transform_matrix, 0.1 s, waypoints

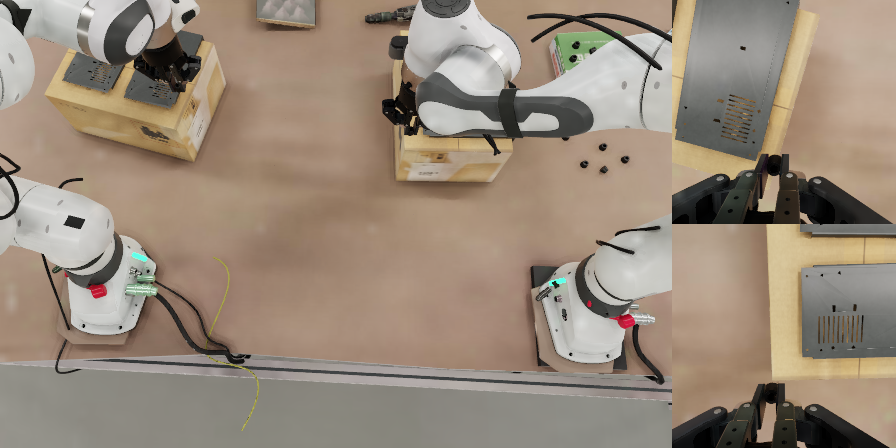R 274 -113 236, -2 -1 -100, 5 -100 1, 15. L 350 378 232, 1 1 -100, 4 -100 -1, 16. Camera -278 22 1205, 33 1 -94, 5 -100 1
right matrix: 0.999 0.047 -0.022 0.274 0.046 -0.999 -0.009 -0.113 -0.022 0.008 -1.000 0.236; gripper: 0.015
left matrix: 0.999 0.043 0.007 0.350 0.043 -0.999 0.008 0.378 0.007 -0.007 -1.000 0.232; gripper: 0.016

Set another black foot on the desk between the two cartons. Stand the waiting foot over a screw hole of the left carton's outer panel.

right matrix: 1.000 0.012 -0.009 0.275 0.012 -1.000 0.001 -0.055 -0.009 -0.001 -1.000 0.210; gripper: 0.000
left matrix: 1.000 0.022 -0.001 0.355 0.022 -1.000 -0.006 0.411 -0.002 0.006 -1.000 0.247; gripper: 0.000
